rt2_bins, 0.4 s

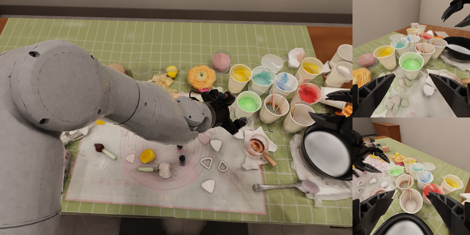R 447 -385 166, 56 57 -61, 71 -70 0, 78. L 467 -156 103, 46 -67 -58, -83 -56 -1, 78. Camera 119 14 748, 44 1 -90, 3 -100 0

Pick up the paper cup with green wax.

0 128 128 128 128 128 128 0 133 122 124 128 128 128 0
